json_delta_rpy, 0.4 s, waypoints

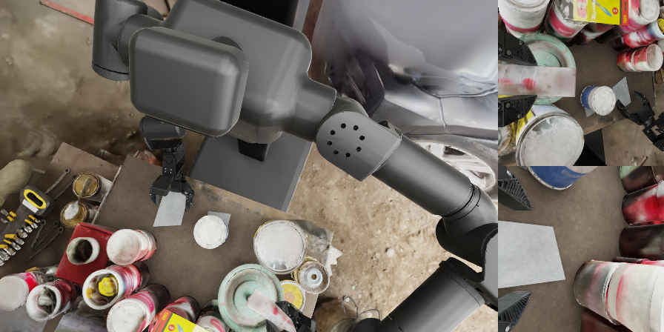R 283 -147 34, 71 14 -70, 21 -98 2, 108. L 390 297 294, -7 -51 -85, -99 12 1, 45. Camera 226 147 1069, -20 -9 -97, -42 91 0

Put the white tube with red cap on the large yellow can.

{"right": {"position": {"x": 11.4, "y": 1.6, "z": -20.0}}, "left": {"position": {"x": -0.1, "y": 0.2, "z": -0.1}, "rotation": {"roll": 0.0, "pitch": 0.0, "yaw": 0.1}, "grip": 0.25}}
